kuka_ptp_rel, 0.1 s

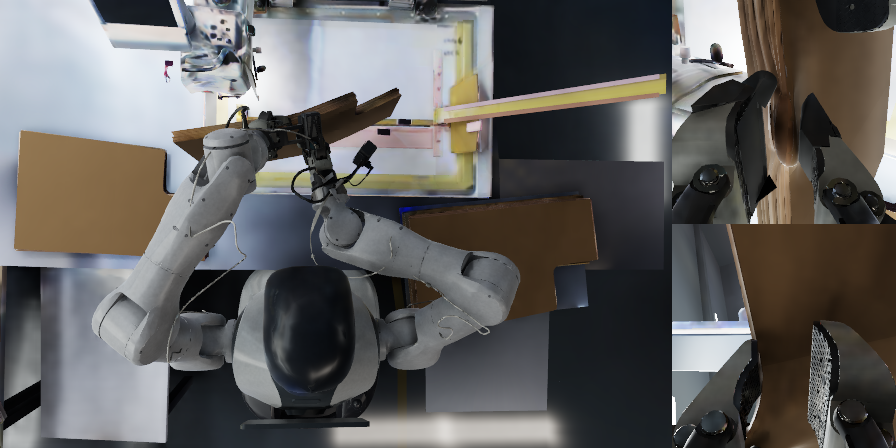R joints -112 69 145 -123 156 -29 -48, 480 -2 368, 94 27 -20, -24 14 -96, 22. L joints 97 79 -124 -81 -38 -47 -45, 467 60 408, 41 -27 -87, -91 -12 -40, 10. Camera 268 -19 1421, 0 -4 -100, 1 -100 4

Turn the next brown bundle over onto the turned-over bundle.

R: PTP_REL {A1 -0.03, A2 -0.04, A3 0.06, A4 -0.10, A5 0.15, A6 -0.08, A7 -0.08}
R: GRIP(0.0)
L: PTP_REL {A1 -0.05, A2 -0.08, A3 0.01, A4 -0.03, A5 0.06, A6 0.03, A7 0.08}
L: GRIP(0.0)
